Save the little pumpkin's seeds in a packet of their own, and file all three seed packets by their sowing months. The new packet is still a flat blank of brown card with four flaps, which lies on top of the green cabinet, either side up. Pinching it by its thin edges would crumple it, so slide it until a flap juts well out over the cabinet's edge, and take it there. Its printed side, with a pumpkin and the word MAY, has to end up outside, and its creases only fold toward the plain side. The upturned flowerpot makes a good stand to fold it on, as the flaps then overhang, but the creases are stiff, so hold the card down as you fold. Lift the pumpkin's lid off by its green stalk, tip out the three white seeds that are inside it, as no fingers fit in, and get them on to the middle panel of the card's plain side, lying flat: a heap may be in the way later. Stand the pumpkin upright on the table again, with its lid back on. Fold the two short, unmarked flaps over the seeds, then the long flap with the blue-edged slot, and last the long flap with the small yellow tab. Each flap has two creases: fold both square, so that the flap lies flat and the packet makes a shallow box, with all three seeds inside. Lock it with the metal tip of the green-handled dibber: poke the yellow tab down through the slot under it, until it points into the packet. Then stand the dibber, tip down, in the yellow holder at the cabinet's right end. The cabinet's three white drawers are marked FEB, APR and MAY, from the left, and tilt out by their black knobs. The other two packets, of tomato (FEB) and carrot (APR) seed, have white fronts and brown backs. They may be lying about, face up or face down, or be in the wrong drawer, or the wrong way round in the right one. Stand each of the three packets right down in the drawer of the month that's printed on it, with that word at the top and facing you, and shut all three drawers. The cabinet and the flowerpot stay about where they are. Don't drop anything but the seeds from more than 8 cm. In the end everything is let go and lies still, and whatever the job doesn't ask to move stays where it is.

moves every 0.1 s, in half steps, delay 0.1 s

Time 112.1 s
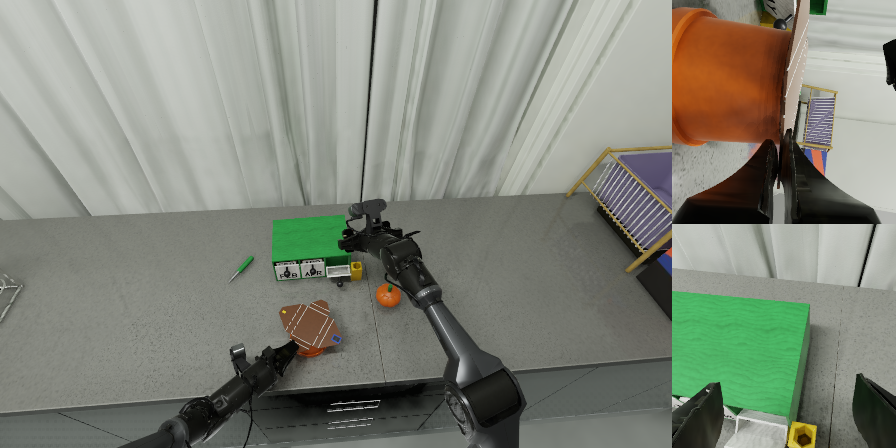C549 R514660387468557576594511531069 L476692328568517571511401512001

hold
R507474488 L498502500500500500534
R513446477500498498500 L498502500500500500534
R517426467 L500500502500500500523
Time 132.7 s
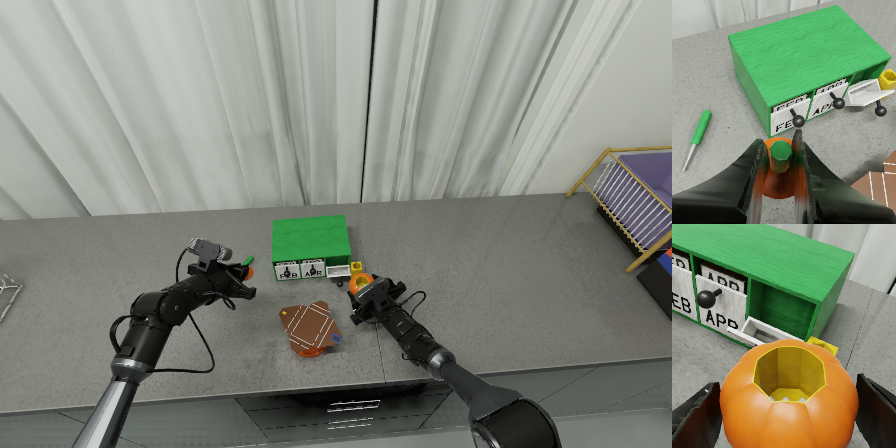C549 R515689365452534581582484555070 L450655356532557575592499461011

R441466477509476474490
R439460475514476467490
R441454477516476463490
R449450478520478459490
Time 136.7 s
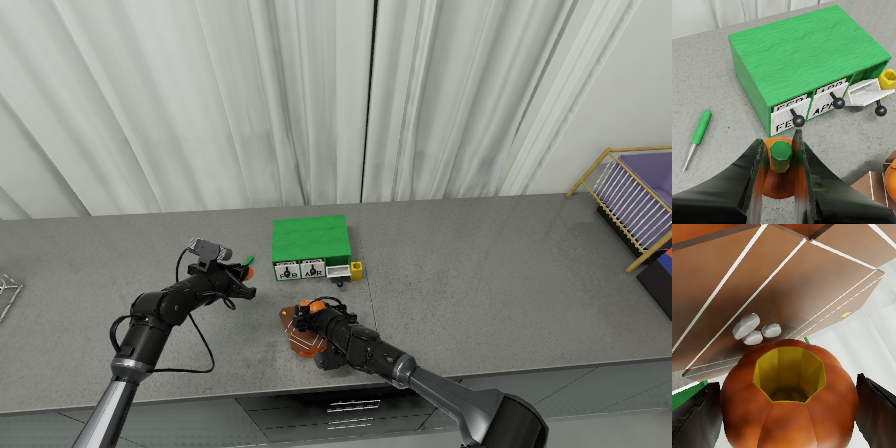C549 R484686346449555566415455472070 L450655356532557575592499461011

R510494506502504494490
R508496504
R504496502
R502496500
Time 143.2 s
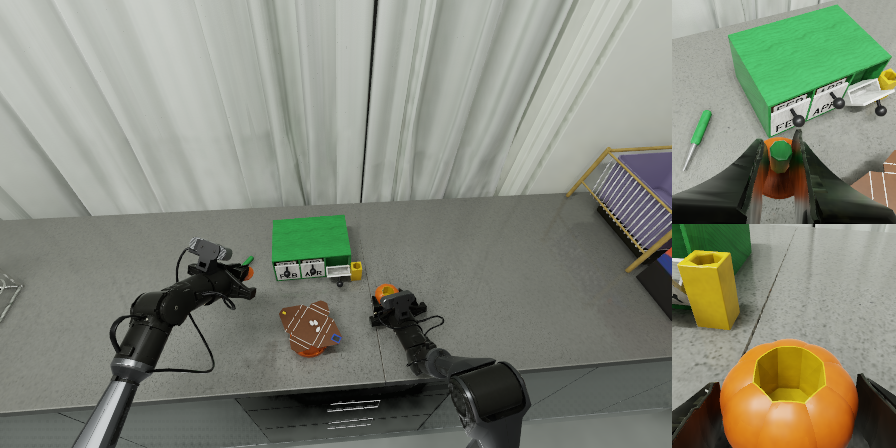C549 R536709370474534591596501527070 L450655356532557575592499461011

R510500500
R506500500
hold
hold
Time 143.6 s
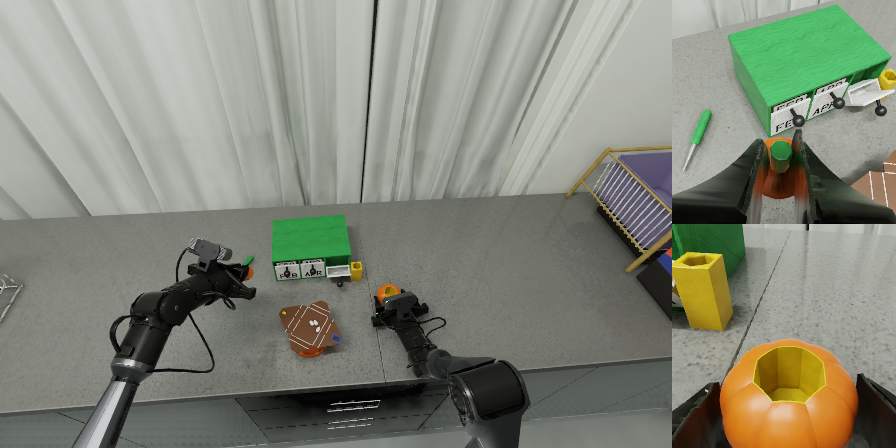C549 R537709370475532591597501526070 L450655356532557575592499461011

hold
hold
R500500500500500500527
R500500500500500500527
R500500500500500500518
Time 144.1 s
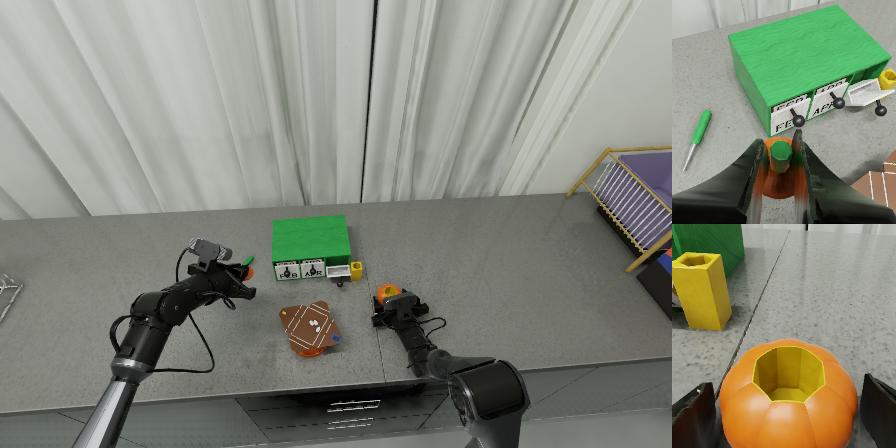C549 R538709370476532591597501525085 L450655356532557575592499461011

hold
hold
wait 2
L530510505500502500490
L558520509500506500490
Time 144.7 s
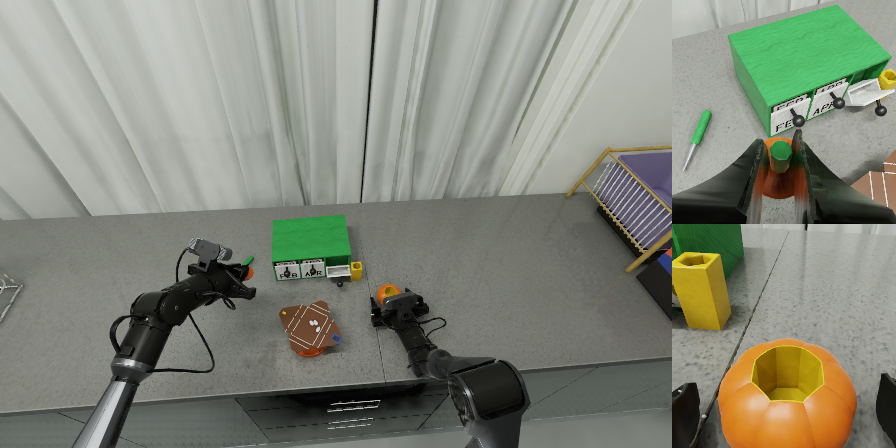C549 R538709370476532591597501525095 L451656356532557575592500461011

L577528513500508500490
L555518512
R503494486 L555516512502506500490
R505488472 L565516515504508500490
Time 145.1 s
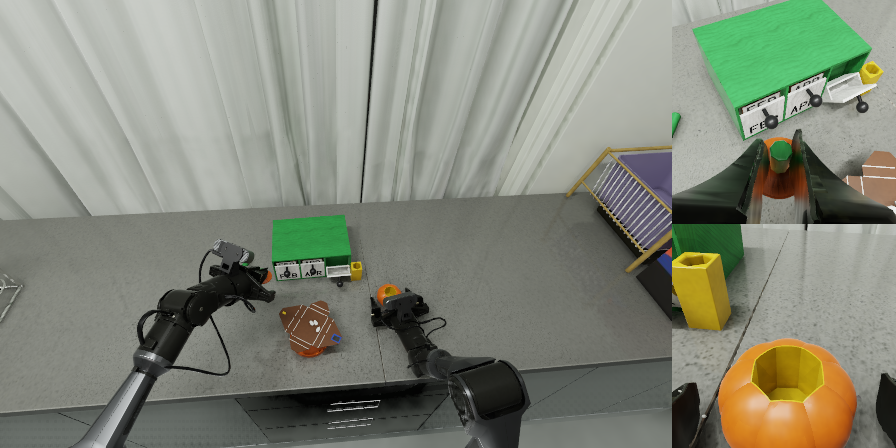C549 R538709370476533591597501525095 L461661357535559572590499457011

R508480462 L579518516506510500490
R505480472 L557508513506506500490
R507470472 L557504513508506500490
R509460468 L565502515508508500490
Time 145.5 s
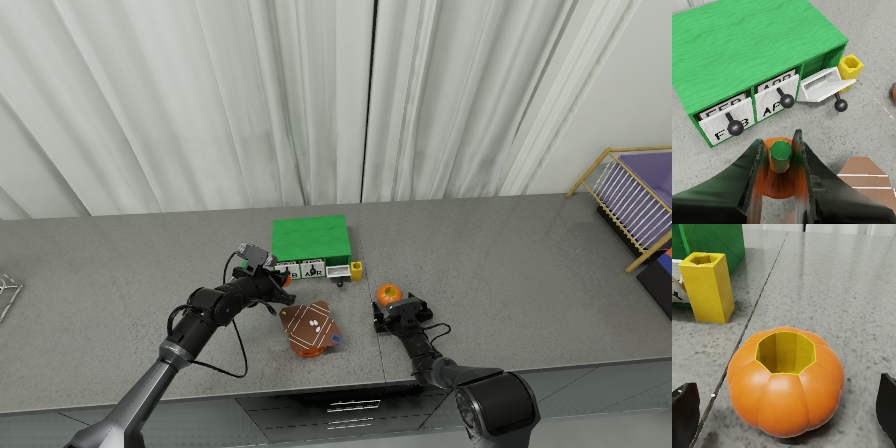C549 R539707365476532592597501525095 L472667358539561569588499452011

R512452460498502500500 L579504518508510498490
R509468470 L559496515508506498490
R523474485492506494500 L559494513510506498490
R536474496488512489500 L567494513510508498490
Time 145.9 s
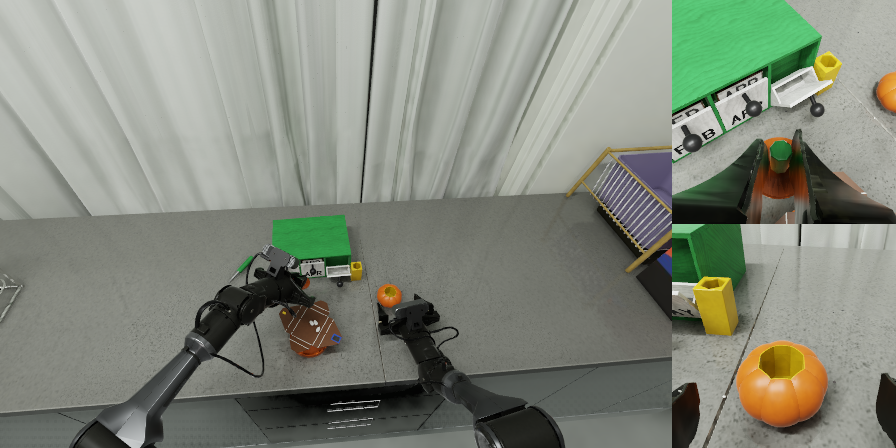C549 R541700360477531592597502523095 L482672360541562567586498448011

R548466502487516485500 L581498516512510499490
R536470506490512490500 L560490511510508498490
R528468501488506493500 L562488511510508496490
R526466497486504493500 L567488513512510497490
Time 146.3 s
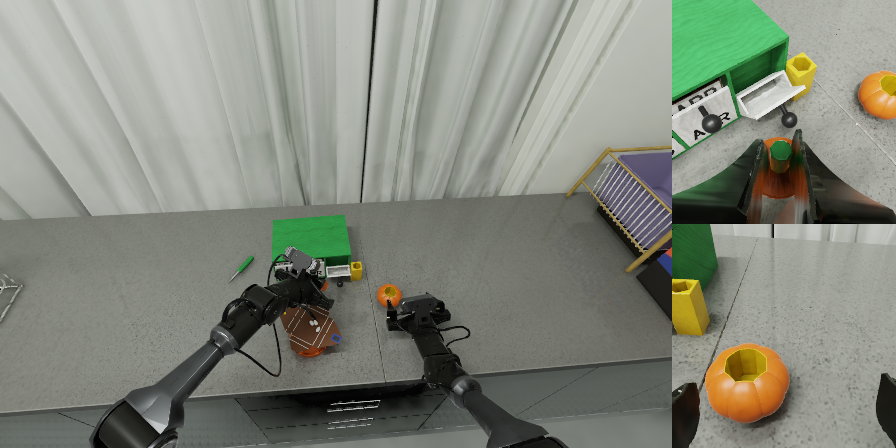C549 R548695359486538591599499516095 L493677361544562565583499445011

R528458495484504493500 L581490514512510497490
R518470497488502493500 L562484511512508497490
R513468489488500495500 L562482509512508497490
R511462480486498497500 L568480511512510497490
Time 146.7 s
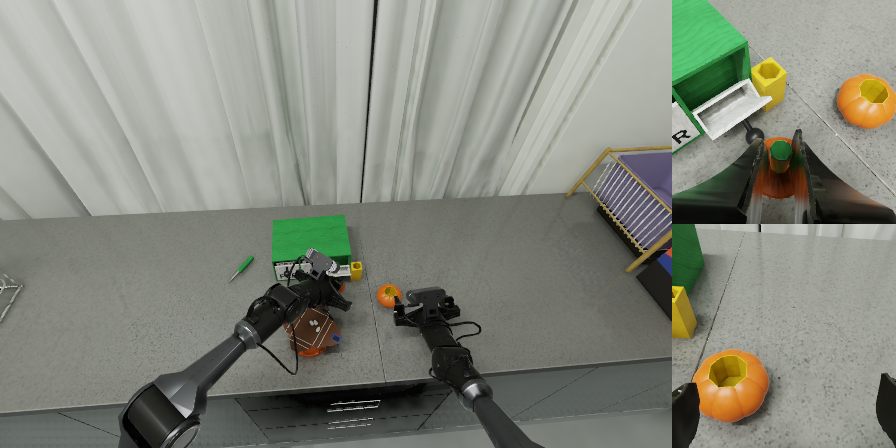C549 R552690358489544589599498513095 L504682363547563562581499441011

R511454476484496497500 L582482512512512497490
R507466482488496497500 L560476509512508497490
R501466476486494497500 L560474507512508497490
R500462466486490497500 L568474509512510495490
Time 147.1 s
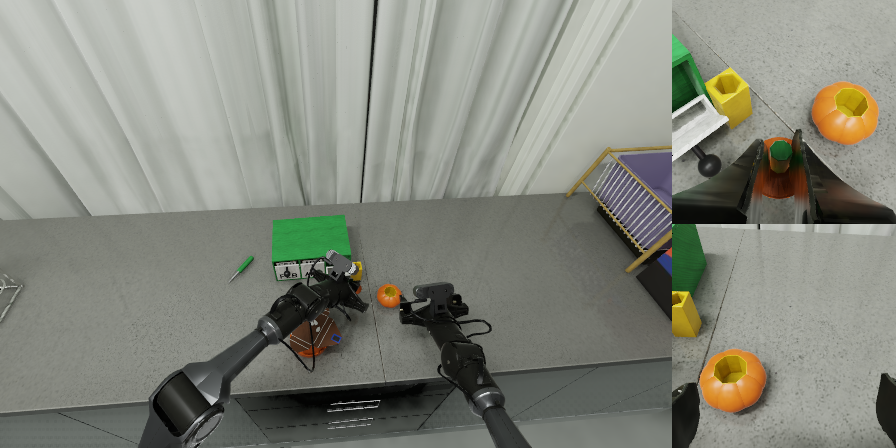C549 R553683355488549586599500514095 L515686365549563560578499437011

R498452458484488497500 L580476510512512495490
R495466468488490497500 L560472505512510497490
R484466463490484500500 L560470503510510496490
R474460453490480502500 L566470505510510496490
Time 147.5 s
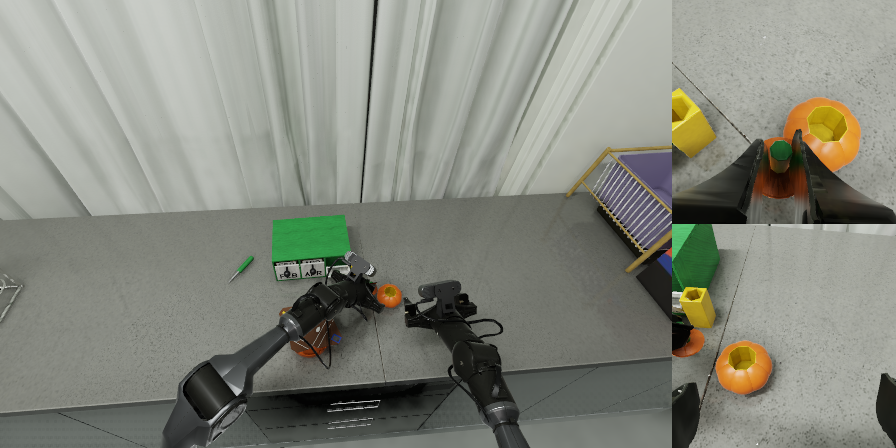C549 R554676349485553583598499519095 L526691367552563558575499434011

R468454449490476502500 L572468505512510497490
R472466461492480502500 L554464498510508494490
R474476465492480502500 L532460495510506494490
R473480469492482502500 L516458497512504497490
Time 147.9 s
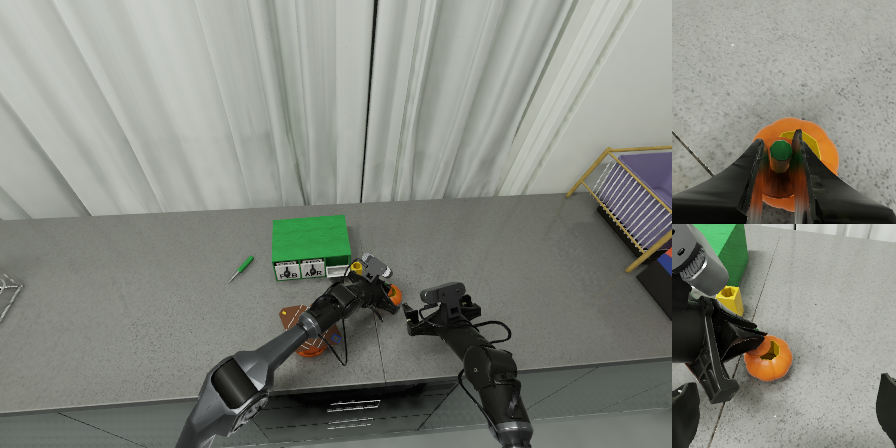C549 R551668342477554581596500528095 L536695368555562556572499431011

R473480471494482502500 L512462497510504496490
R475484475494484502500 L512464495510504496490
R477490479494486502500 L510468494510504496490
R479492481494488504500 L510470494508504496490
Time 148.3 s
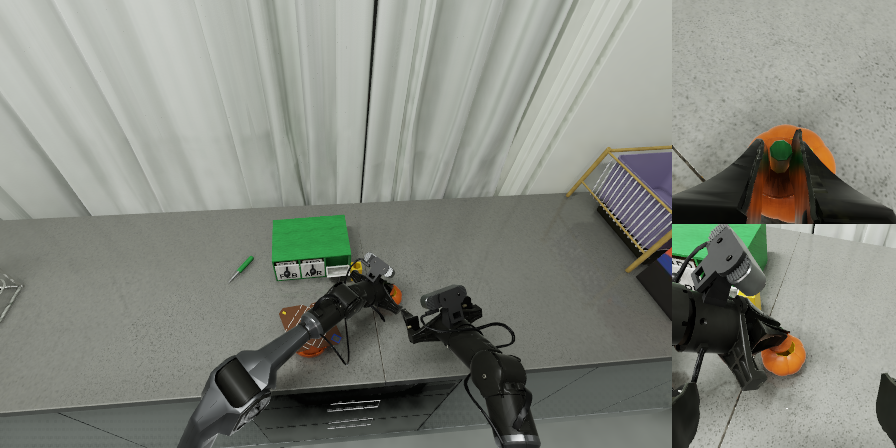C549 R548664338472554579594499534095 L538695369555561556572499430011

R479494483492488504500 L508472492508504498490
R479494485492488504500 L508474492508504498490
R479494487492488504500 L508476492506502498490
R481494487494488504500 L508478492506502498490
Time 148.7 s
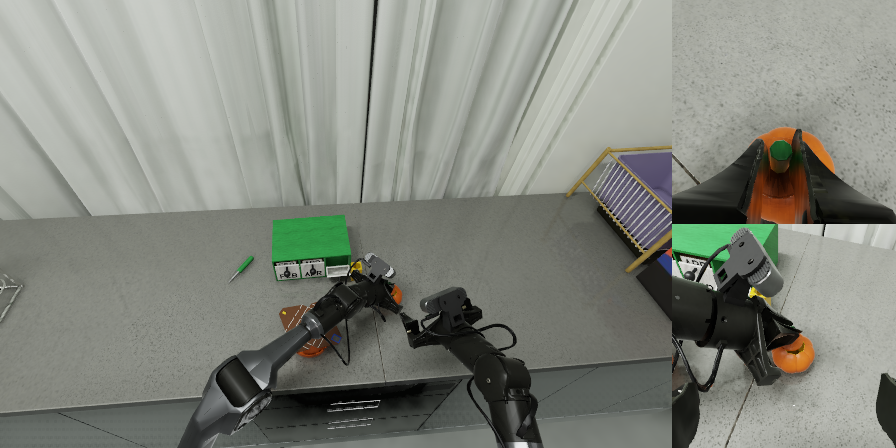C549 R547662336469554578593499538095 L538695369556560557571499430011

R482498491494490504500 L506478490506504498490
R484502493494492504500 L506478490506504500490
R486504497492494504500 L504478490506502500490
R486504497492494504500 L502478490
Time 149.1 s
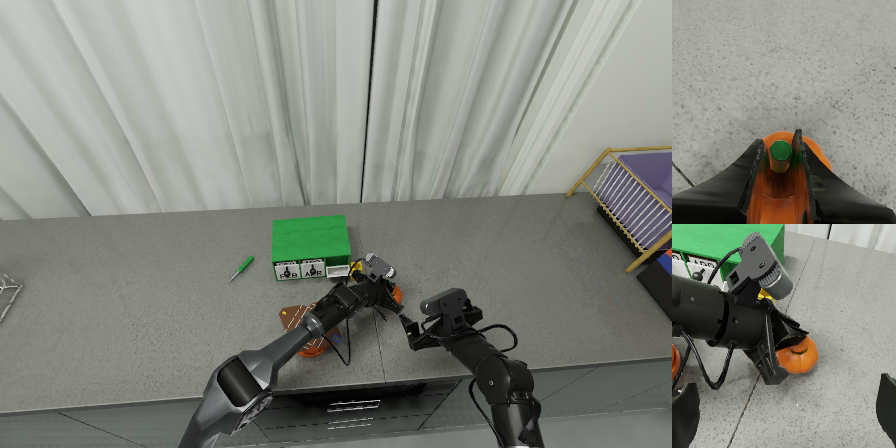C549 R546661334467554578592498540095 L539695370557559557571499430011

R486506499492494504500 L502478490
R486508497492494504500 L502480490
R488508499492494504500 L502482490
R492506502494496504500 L500482494
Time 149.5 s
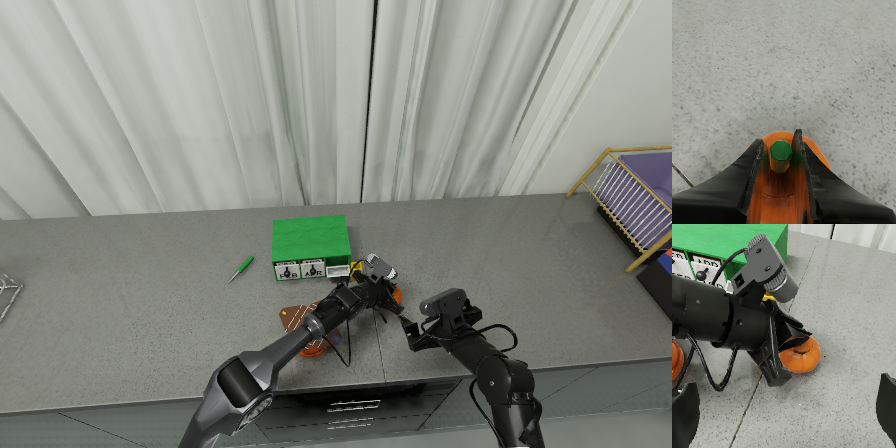C549 R545661334466554577591499541095 L539696369557560557570501429011

R494504502 L498480498
R500504504 L498476504
R502504502 L498476504
L498478504
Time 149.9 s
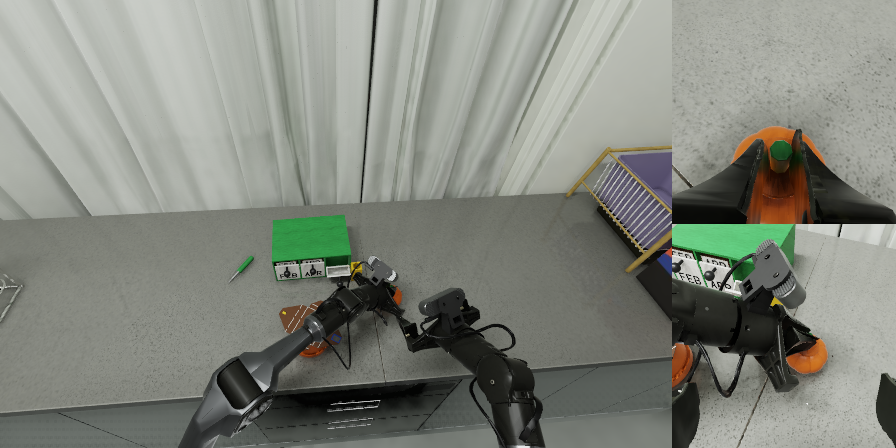C549 R544661334464555576591501542095 L540696368556560556570500429011

L500482504
L500488504
L500492504
L500494504
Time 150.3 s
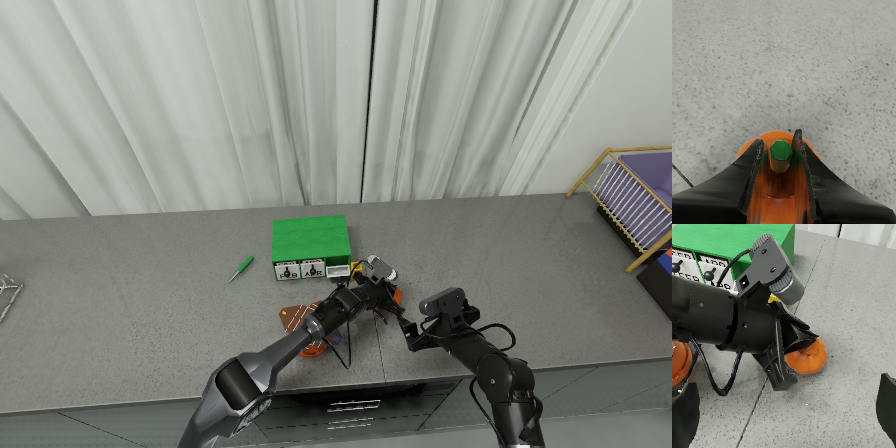C549 R544661334464555576591501542095 L540694368557560557570501429011

L500494504
L500496504
hold
hold
hold
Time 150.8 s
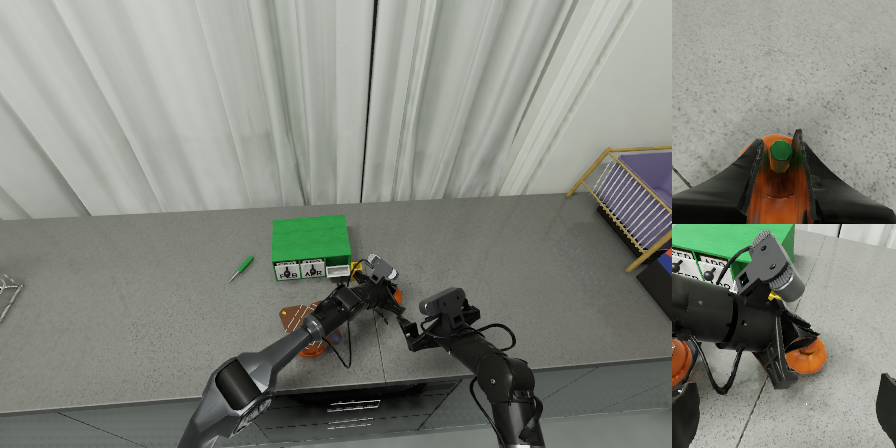C549 R544661334464555576591501542095 L540694368557559557570501429011

hold
L502504498
L506506494
L504508496
L504512496
L506518496
L506522496
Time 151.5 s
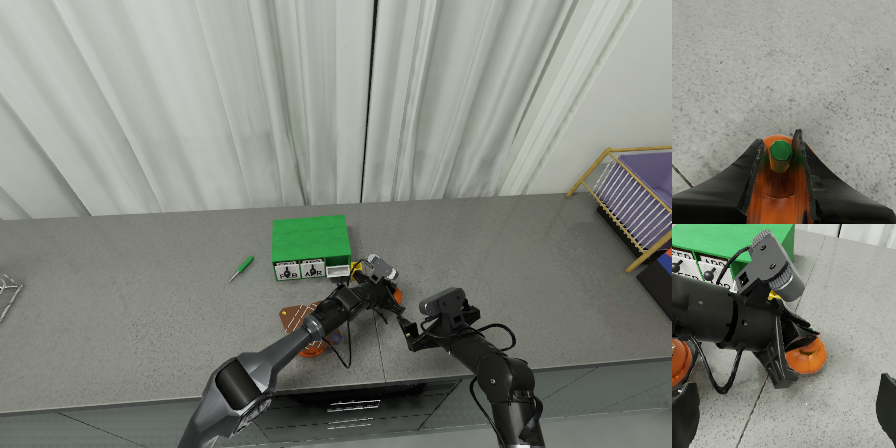C549 R544661334464555576591501542095 L540694368557559558571501429011

L506524494
L504522494
L504518494
L506514494
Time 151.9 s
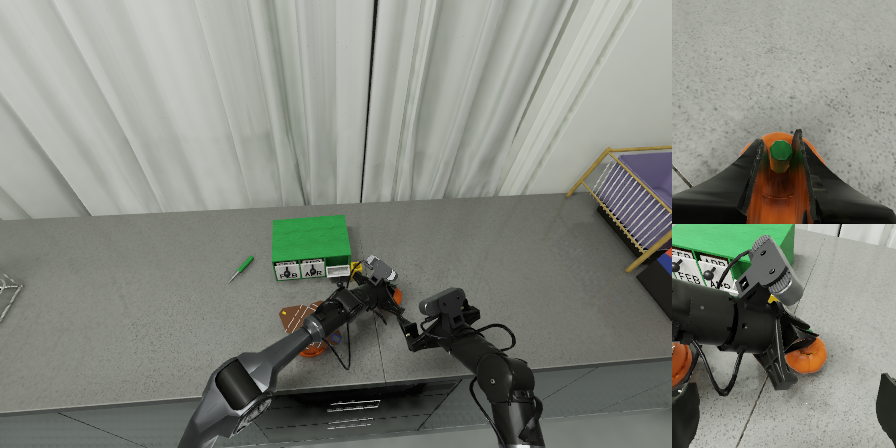C549 R544661334464555576591501542095 L539695368557558558571501429011

L506512496
L506512494
L506512496
L504512496
L504510496
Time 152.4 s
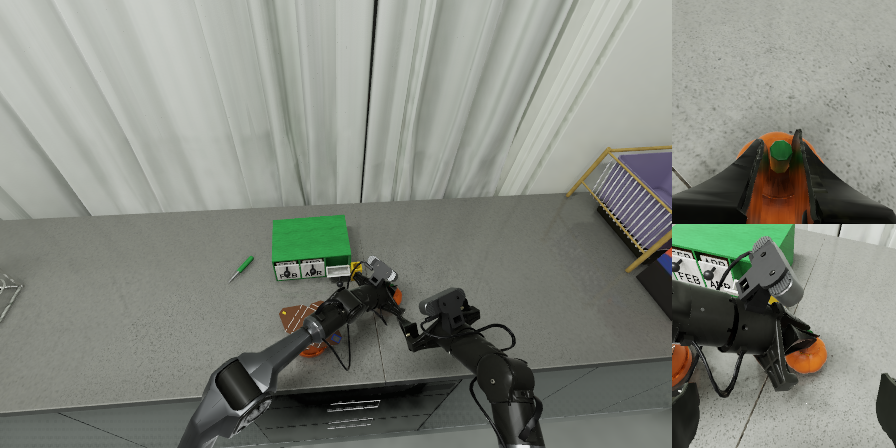C549 R544661334464555576591501542095 L540695368557558558571501429011

L502510498
L502508498
L500504500
hold
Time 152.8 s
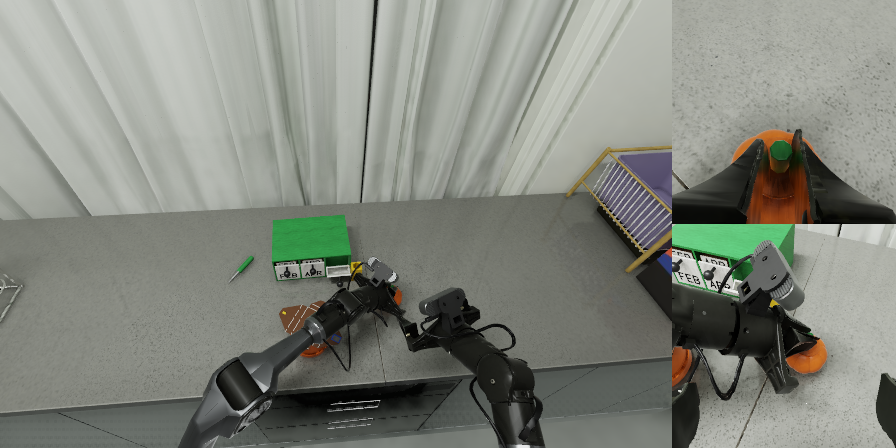C549 R544661334464555576591501542095 L540696368557558558571501429011

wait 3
R500500500500500500460 L500502500498502500524
R500500500500500500460 L500502498498502500524
R500500500500500500460 L500500500500500500517
R500500500500500500460
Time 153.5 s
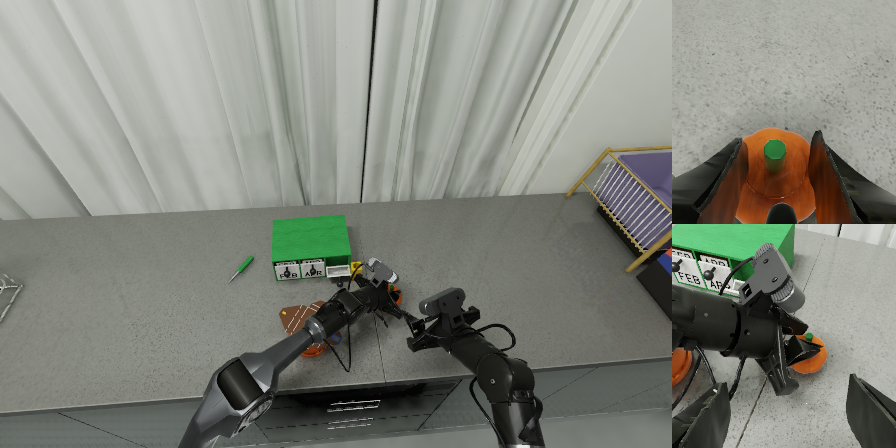C549 R544661334464555576591501542055 L540697367558559557570500429032

R500500500500500500460
R500500500500500500468
R500500500500500500484
hold
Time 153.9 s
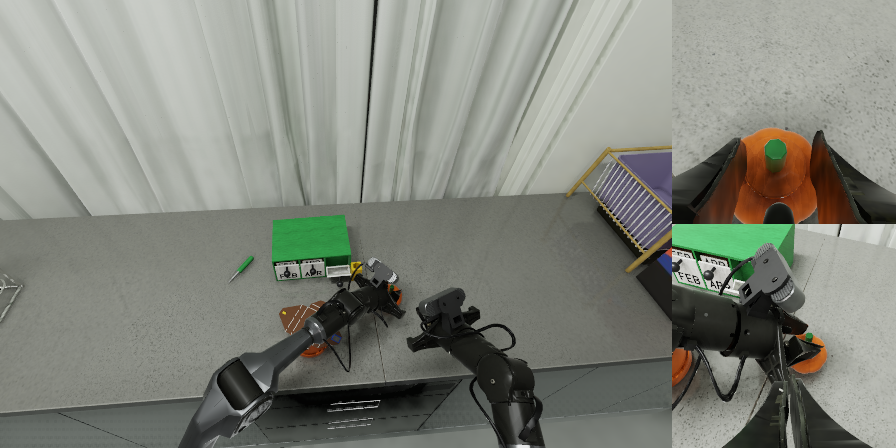C549 R544661334464555576591501542000 L540697367557559557570500429033

hold
hold
L487484487
L475470475
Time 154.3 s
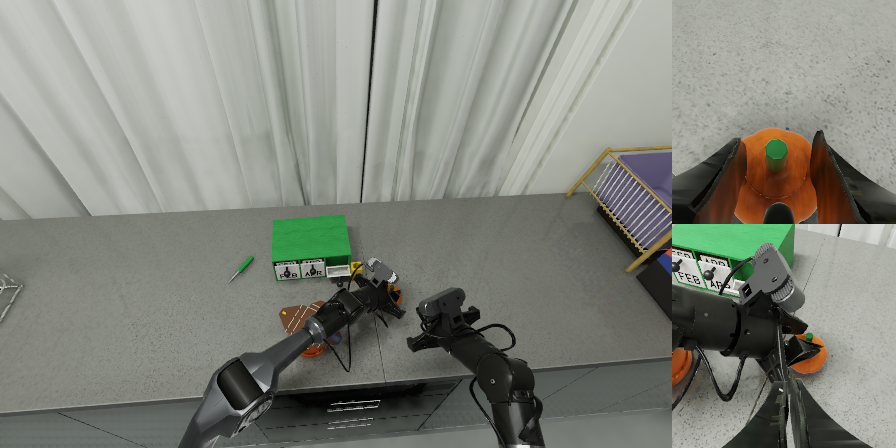C549 R544661334464555576591501542000 L540697367557559557570500429033

L463444468500502500500
L459422468500502500500
L467434477
R475510513500490500500 L453460472498502504500
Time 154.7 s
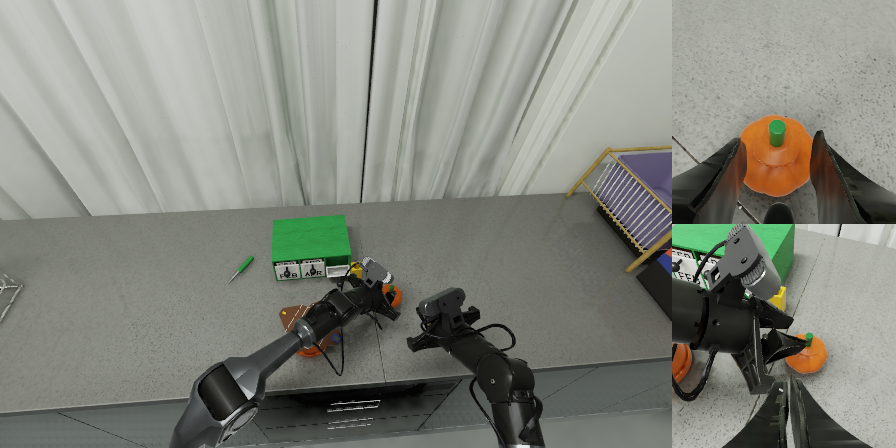C549 R544661334464555576591501542000 L535689362558559557570501428033

R453522526500478500500 L435484465494502508500
R438528533500472498500 L426492463492502510500
R434526537502470498500 L422492460494504508500
R432526537504470500500 L422494458494504508500
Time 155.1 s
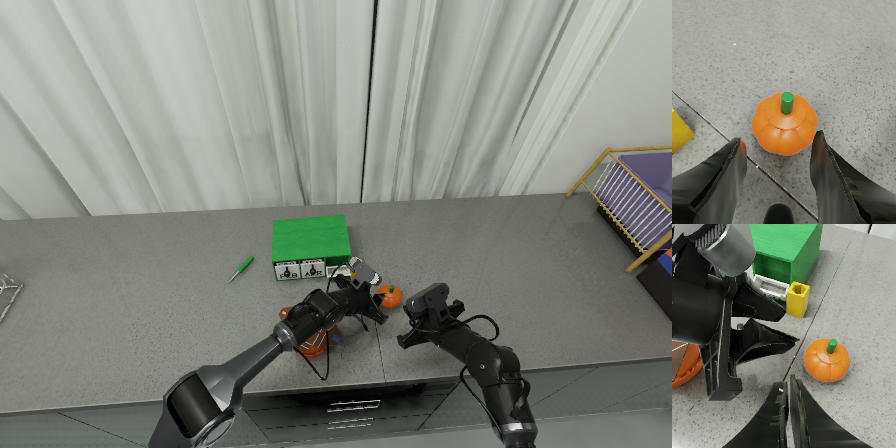C549 R537666338456557569585502552000 L526683357556562555569501427033

R432522533504470500500 L424500459494506508500
R430520533504470500500 L426502461494506506500
R429520531504468500500 L424506459492508506500
R429514531506468500500 L426508459492510506500
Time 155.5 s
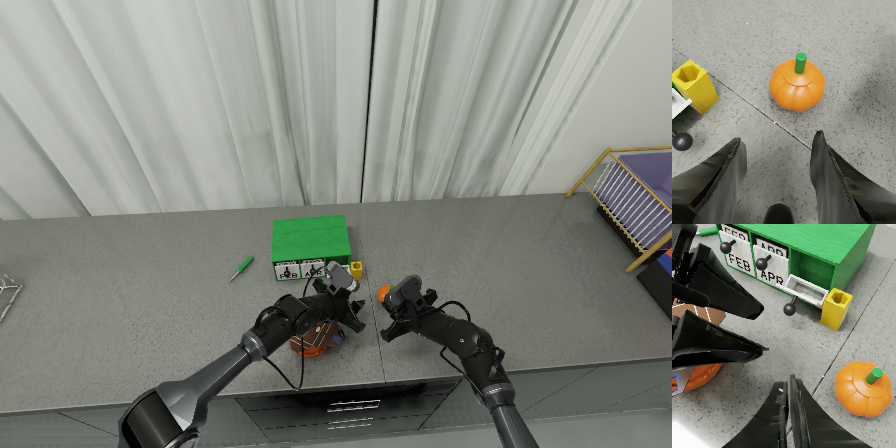C549 R527673344445559560575503566000 L513680350557564553567502425033

R427508531508466502500 L426510459492512506500
R423508529508466502500 L428510457494512504500
R427504525508466502500 L434512457492512502500
R423502523506466502500 L442514455494514498500
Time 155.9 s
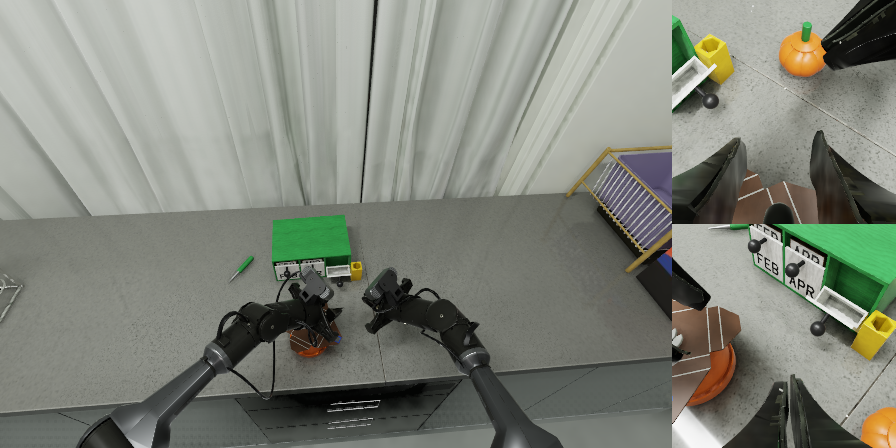C549 R516680351437559550563502578000 L500677343559564550562504422033

R419502520506462504500 L448514452496516496500
R421498515504462504500 L458516454496514496500
R422496509504460506500 L466518458496514494500
R424492503504462506500 L474524465494514494500
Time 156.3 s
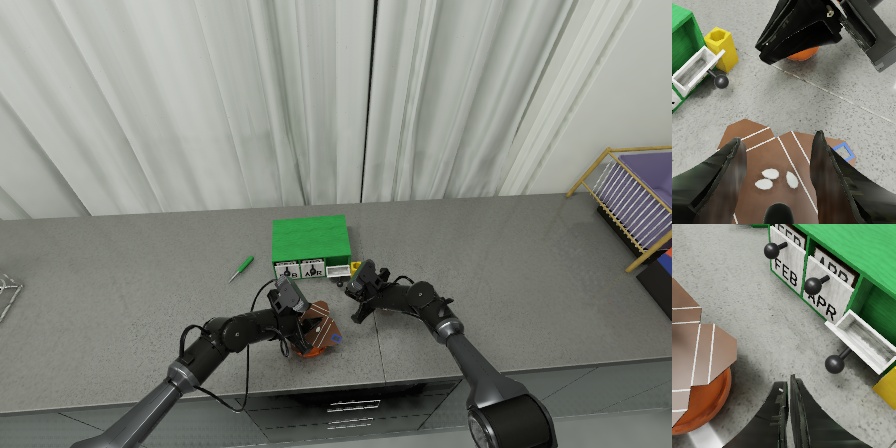C549 R506686359431559541551500586000 L489674337563560549557507418033

R428486497504464506500 L479528469492514494500
R438478491504468506500 L489528473490512494500
R457466480504476508500 L497538484486510493500
R471458473504482508500 L502548492484510493500
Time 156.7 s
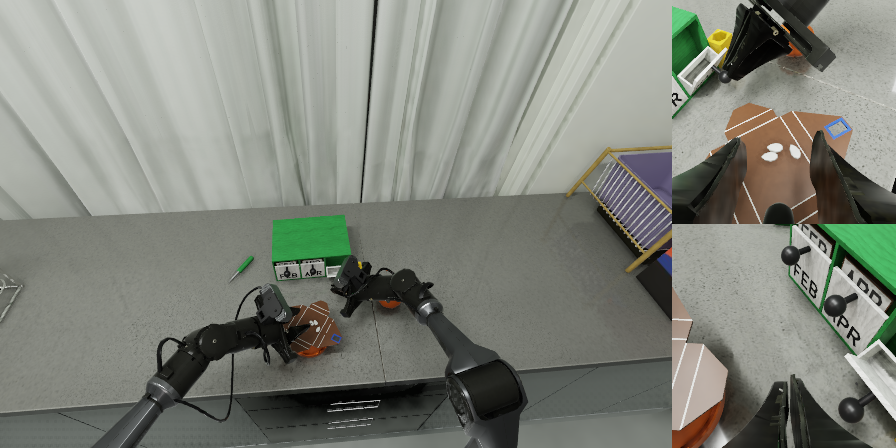C549 R497692363427560531540500592000 L484673333567556549554510416033

R477452469504486508500 L506552498482510493500
R479450467504486510500 L510550498480510493500
R481450467504486510500 L512552497478510493500
R481450467504488508500 L514554495478510495500
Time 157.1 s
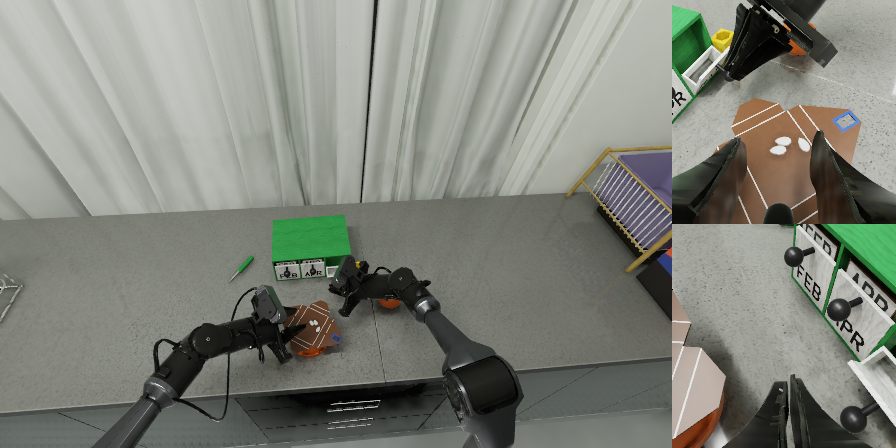C549 R496692364426560530538501593000 L482675334568554549553511416033

R485456473504490508500 L514554495478510493500
R491464482504494506500 L514552495476510493500
R494480490 L516546491476510493500
R498492496 L519542487476508493500
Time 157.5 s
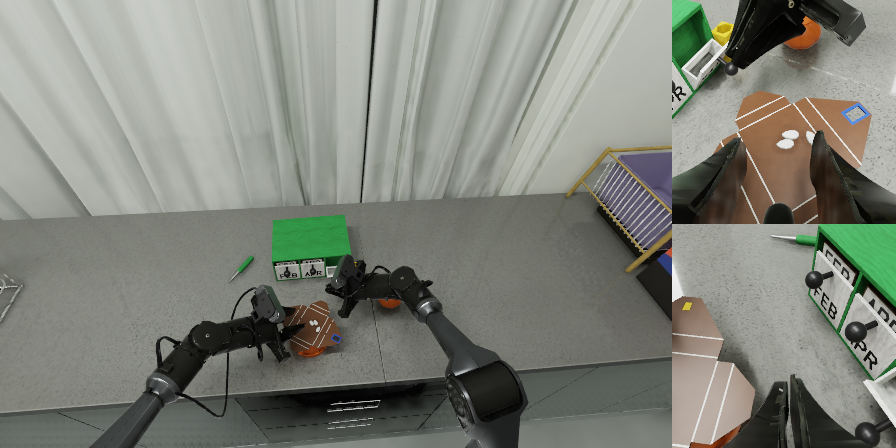C549 R494687360423557527533500594000 L481678336568555548552510415033

L521538485478508493500
L521536485478508493500
L521534487478508493500
L519534487478508491500
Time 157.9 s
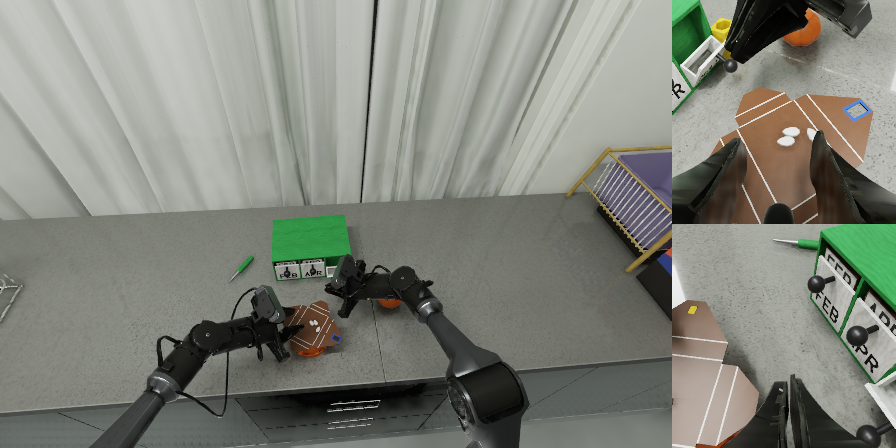C549 R494686360422557527533500594000 L481679336568555547552509415033

L517528487482508493500
L513516489488506495500
L506508492494504498500
L504502494
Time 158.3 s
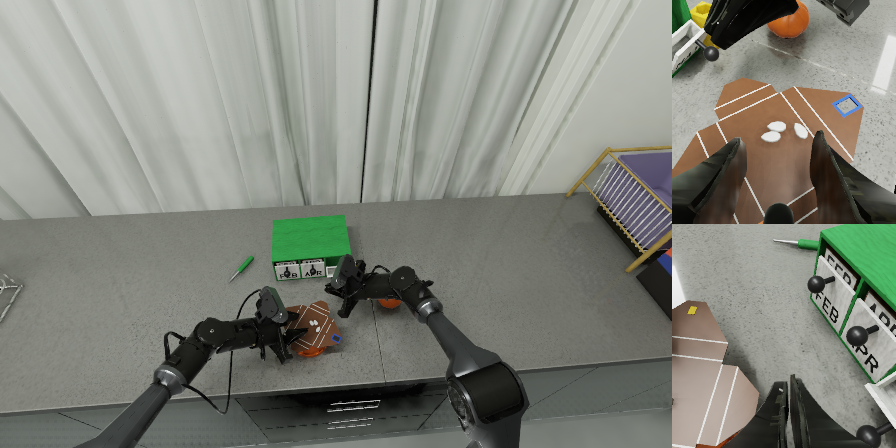C549 R494686360422557527533500594000 L483683335571557542550501413033

hold
hold
hold
hold
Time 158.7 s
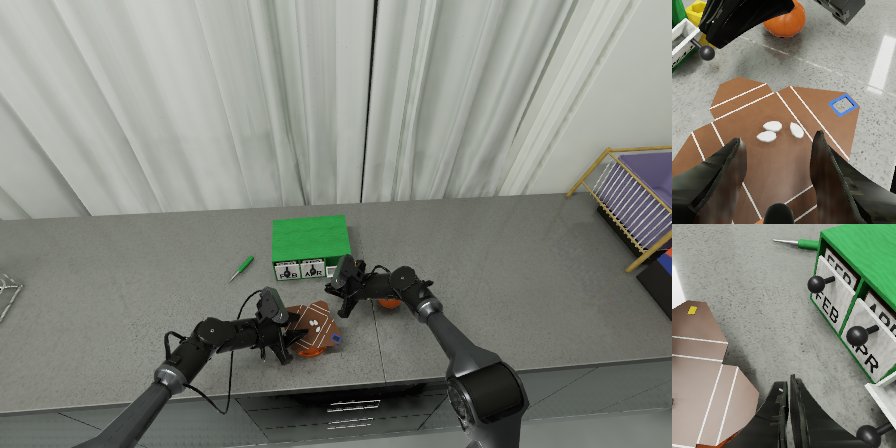C549 R494686360422557527533500594000 L483683334571557541550500413033

L500500500500500500467
L500500500500500500467
L500500500500500500482
hold
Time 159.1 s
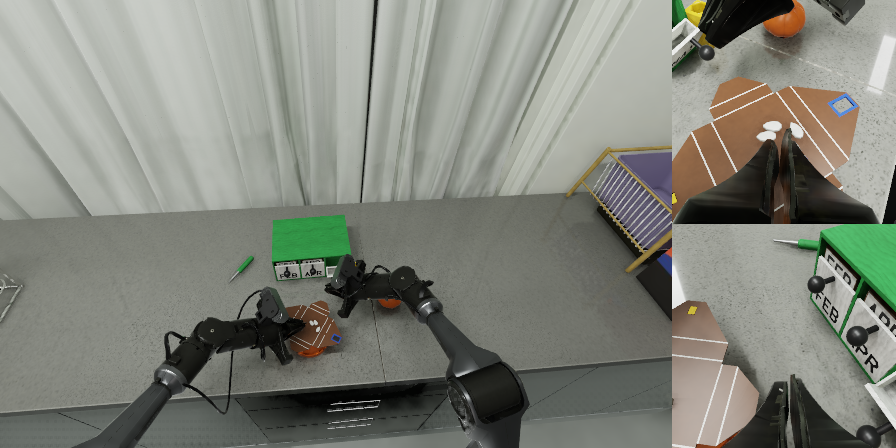C549 R494686360422557527533500594000 L483683334571557541550500413000

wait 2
R500530500 L512516511
R498558500 L525532519
R498584498 L521542517
R500600496 L514542511
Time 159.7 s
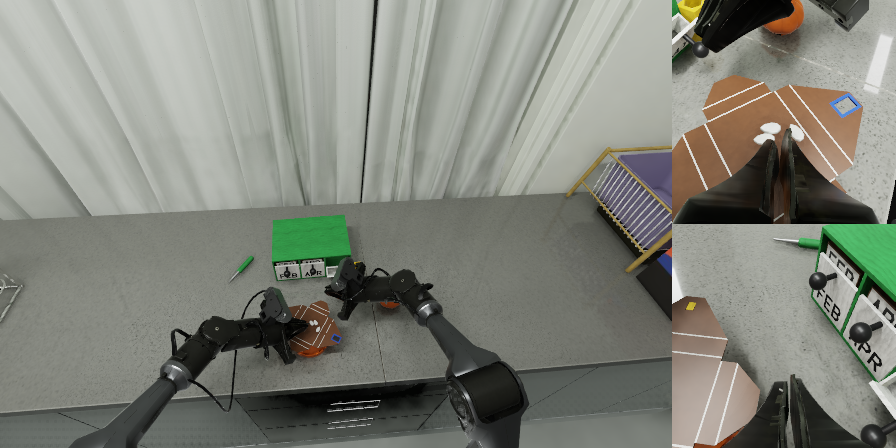C549 R494689360422556528533500594000 L485686335572557539549499413000

R500578496 L500542504
R500548498 L494544498
R495524488 L490546494
R489516477496496498500 L484562491
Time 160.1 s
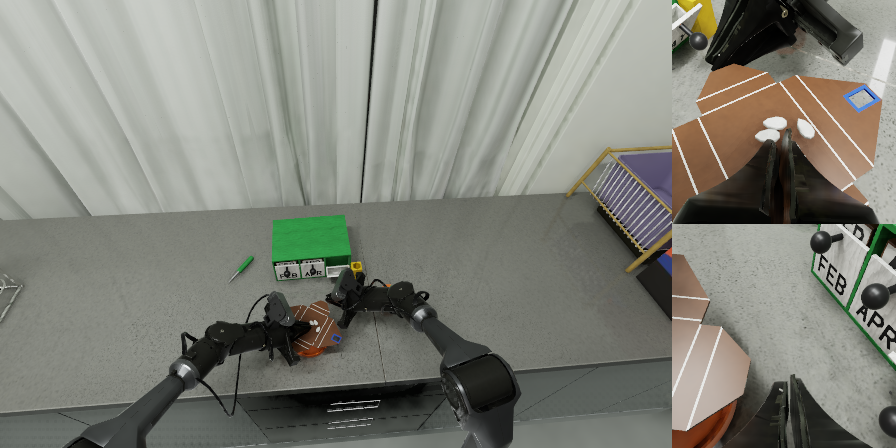C549 R494698360422556530535499594000 L486691337573554542550500413000

R487516469494494498500 L484560489496500506500
R486510465496496498500 L487558487494502510500
R487494469 L487556487491502512500
R489482475 L487558487489502512500
